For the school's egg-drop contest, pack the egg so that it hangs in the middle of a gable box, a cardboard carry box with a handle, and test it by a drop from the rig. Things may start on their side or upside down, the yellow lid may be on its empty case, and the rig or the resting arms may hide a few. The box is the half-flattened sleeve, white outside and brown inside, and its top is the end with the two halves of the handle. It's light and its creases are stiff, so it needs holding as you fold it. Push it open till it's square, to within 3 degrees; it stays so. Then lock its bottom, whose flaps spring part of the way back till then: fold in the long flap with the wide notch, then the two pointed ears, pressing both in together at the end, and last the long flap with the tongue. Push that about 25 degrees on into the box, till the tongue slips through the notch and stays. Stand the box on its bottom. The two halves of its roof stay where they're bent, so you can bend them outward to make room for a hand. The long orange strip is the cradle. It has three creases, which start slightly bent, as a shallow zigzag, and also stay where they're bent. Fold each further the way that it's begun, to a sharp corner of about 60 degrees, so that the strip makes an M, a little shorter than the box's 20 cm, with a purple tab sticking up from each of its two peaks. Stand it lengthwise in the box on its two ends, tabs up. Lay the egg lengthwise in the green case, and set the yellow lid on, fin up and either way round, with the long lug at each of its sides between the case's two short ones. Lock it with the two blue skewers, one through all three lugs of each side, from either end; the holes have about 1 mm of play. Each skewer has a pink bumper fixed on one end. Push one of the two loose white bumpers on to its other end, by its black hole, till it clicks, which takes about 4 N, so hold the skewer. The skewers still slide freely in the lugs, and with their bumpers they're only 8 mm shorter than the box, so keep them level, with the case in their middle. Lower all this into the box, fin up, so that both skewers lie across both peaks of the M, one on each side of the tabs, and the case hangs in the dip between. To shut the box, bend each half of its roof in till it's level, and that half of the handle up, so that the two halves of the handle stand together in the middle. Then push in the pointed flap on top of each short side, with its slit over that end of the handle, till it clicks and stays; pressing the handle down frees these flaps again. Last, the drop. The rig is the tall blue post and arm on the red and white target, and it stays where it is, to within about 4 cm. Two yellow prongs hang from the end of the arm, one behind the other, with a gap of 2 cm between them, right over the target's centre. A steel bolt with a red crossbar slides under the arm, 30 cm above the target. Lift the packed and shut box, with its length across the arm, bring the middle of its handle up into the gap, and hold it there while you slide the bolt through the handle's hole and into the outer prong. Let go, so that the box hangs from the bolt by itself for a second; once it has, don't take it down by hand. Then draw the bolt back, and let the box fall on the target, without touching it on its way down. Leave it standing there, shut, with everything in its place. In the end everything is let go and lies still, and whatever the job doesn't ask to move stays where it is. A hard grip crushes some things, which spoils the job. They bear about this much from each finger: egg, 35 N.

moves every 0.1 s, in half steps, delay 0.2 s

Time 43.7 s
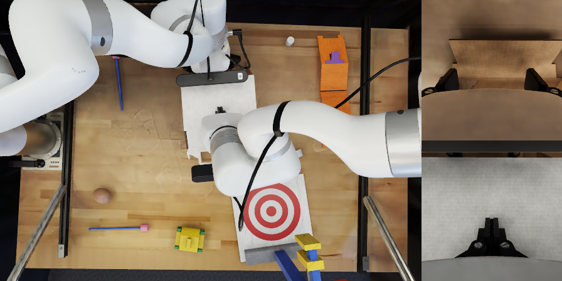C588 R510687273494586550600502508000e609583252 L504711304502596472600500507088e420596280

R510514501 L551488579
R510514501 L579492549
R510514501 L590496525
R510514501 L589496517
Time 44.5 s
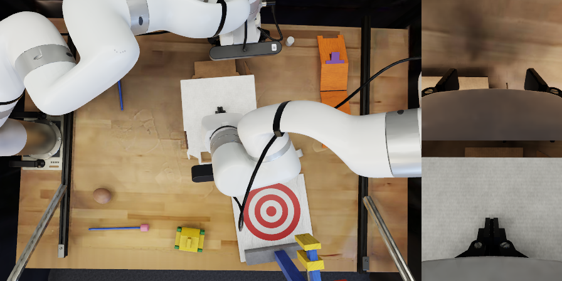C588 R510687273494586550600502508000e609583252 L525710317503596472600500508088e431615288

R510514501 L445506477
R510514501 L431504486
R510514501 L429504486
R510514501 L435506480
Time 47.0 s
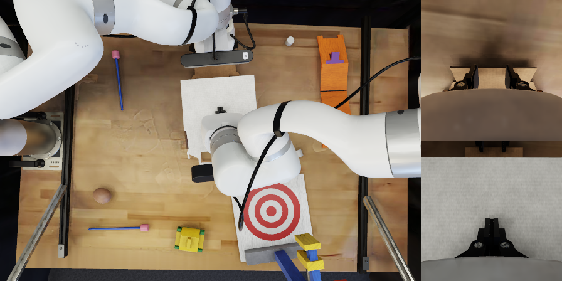C588 R510687273494586550600502508000e609583252 L506708317502596474600500508035e421599286

R508514502 L502538508
R510514501 L501530484
R510514501 L500516474
R508514502 L502500474492502498500
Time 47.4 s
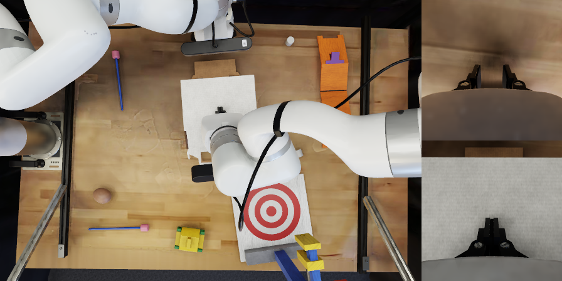C588 R510687273494586550600502508000e609583252 L506712324502597476600500509031e422603289

R508514502 L500492474482502499500
R510514501 L503478478468500498500
R510514501 L506468470454500495500
R510514501 L510464469458498495500
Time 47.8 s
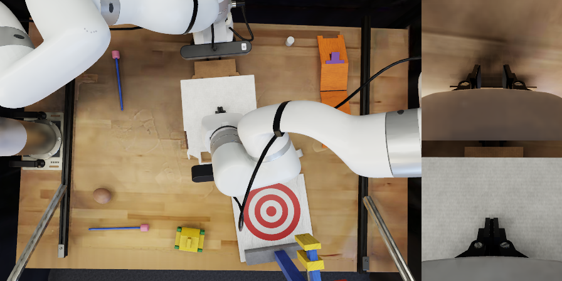C588 R510687273494586550600502508000e609583252 L506711318502594465600501508031e422604291

R510514501 L510464463464500494500
R508514502 L511472451474502496500
R508514502 L509484449484500499500
R510514501 L507494443488500499500
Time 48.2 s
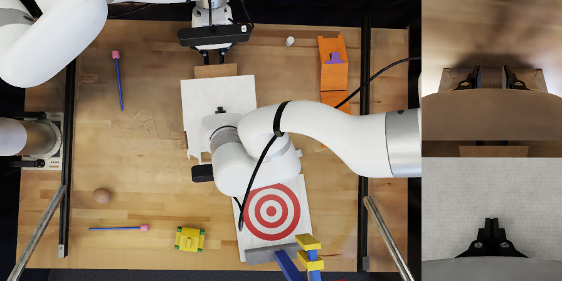C588 R510687273494586550600502508000e609583252 L507704310505579439600500508031e421609298

R510514501 L503504448492500498500
R508514502 L501506456492502500500
R508514502 L500506464492502500500
R510514501 L502508470
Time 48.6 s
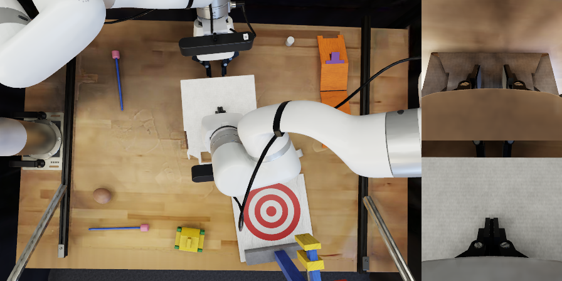C588 R510687273494586550600502508000e609583252 L508703300506574433600499509031e420608297

R510514501 L500510468496502500500
R508514502 L500510468
R508514502 L500510474496502500500
R510514501 L501506482
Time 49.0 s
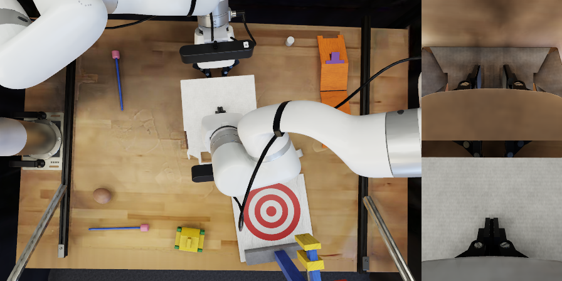C588 R510687273494586550600502508000e609583252 L509705295506572431600499509031e420608297

R510514501 L499504490
R510514501 L500502494
R508514502 L500502494
R508514502 L500502494
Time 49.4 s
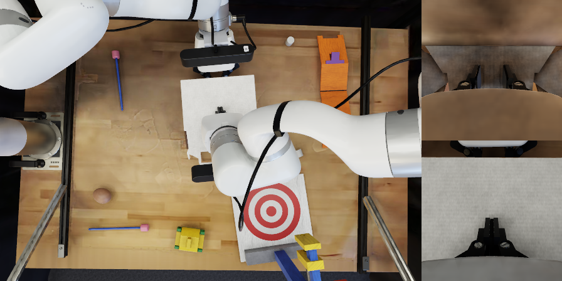C588 R510687273494586550600502508000e609583252 L509706293506571430600499508030e421608297

R510514501 L500502494
R510514501 L500502494
R508514502
R510514501
R510514501
R506508502 L499500516
R502502502 L498500532
R498476502 L498500560
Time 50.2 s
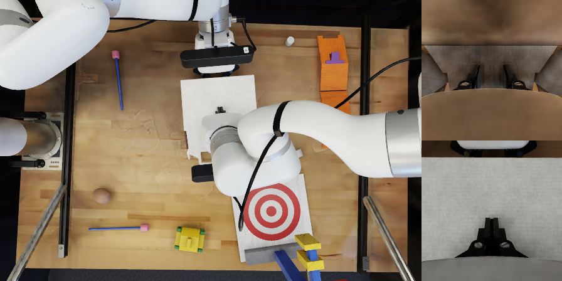C588 R510687273494586550600502508000e609583252 L509706292505571430600500507030e421608297

R492450502 L497498578
R488458501 L499498554
R492484500 L503498524
L502498506
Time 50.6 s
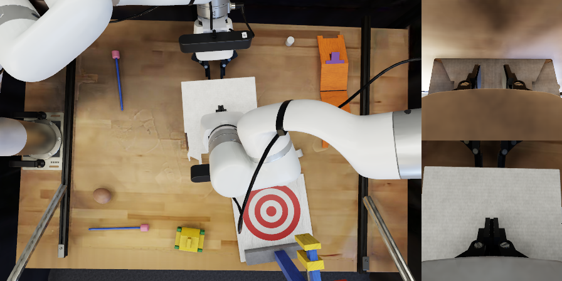C588 R510682274496586550600500508000e610582252 L507706302505570429600500507030e421613301

L500498506
L500498504
L500498504
L500498504
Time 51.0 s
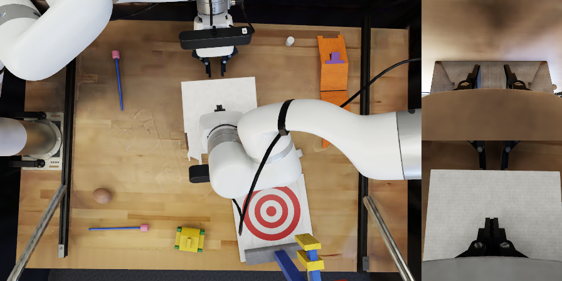C588 R510681274496586550600500508000e611582252 L508706304505571429600500507030e421613301

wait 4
R522496499494506502500 L498476506
R544492497490510505500 L499454512
R574482500484516507500 L503422520
R598482498478520507500 L501404518
R614476503479524509500 L504410506508496502500
R626476500476528507500 L505430488514492503500
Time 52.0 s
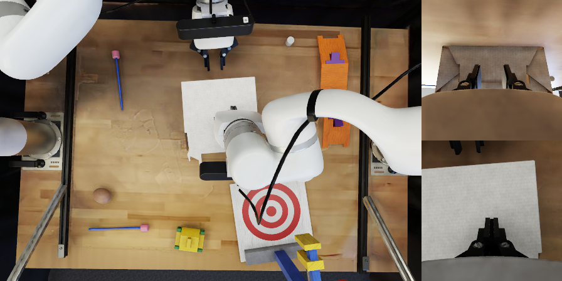C588 R521679273497591541600504498000e622578252 L507694306505570429600501508030e419609300

R630476500476530505500 L503456450533480512500
R628476502476530505500 L500476426553468519500
R626476500476530505500 L491488392561464518500
R624476502476532503500 L485504389567456516500
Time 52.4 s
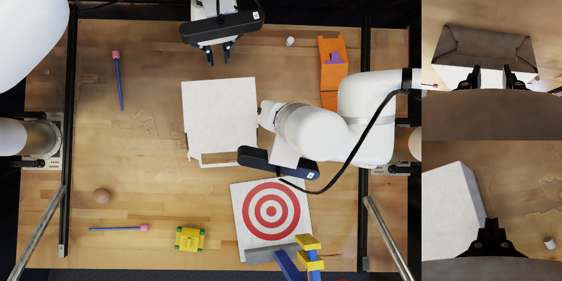C588 R547673272499597523597507475000e648575248 L510681303510584447597503523030e413596289

R604480500478526503500 L482510395563456510500
R550490503490512503500 L488508427536476502500
R546492501492510500500 L488510443532480502500
R536494498492508500500 L494506460532474500500
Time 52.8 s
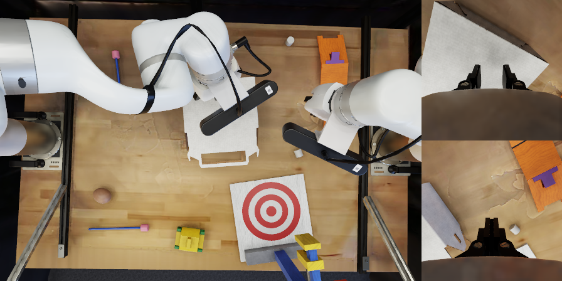C588 R569669271500600507590504456000e672580245 L509679283512599494584493553030e403581266

R526492500494508502500 L500502432534480496500
R518498499496506500500 L499500454534476494500
R522494501496506500500 L500504432538478492500
R518496499 L499500454534478492500
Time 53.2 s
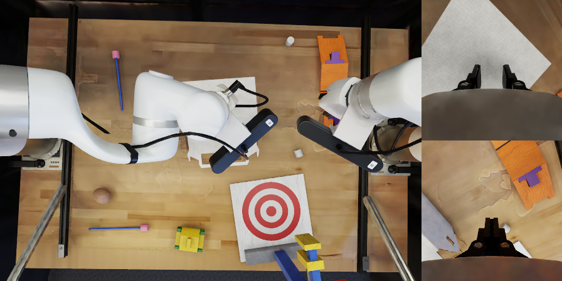C588 R576668271500600502587501451000e678583244 L509680274512596523571475566030e401579259

R504498502 L504502430537480486500
L503498456533478484500
L505504420539480484500
L505498416562464466500
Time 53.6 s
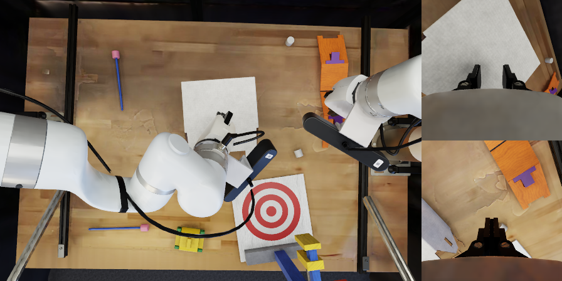C588 R579667271500600500586500449000e681584243 L509679263513584552554449568030e406582252

L508506375568472460500
L507510389562476458500
L512518401556482461500
L508532431538490472500
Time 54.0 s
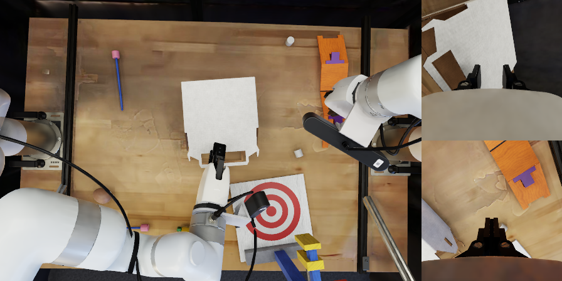C588 R579667271500600500586500449000e681584243 L508678246513547587519412544030e419594236

L507546455523496481500
L508538498511498491500
L507540520
L505518544
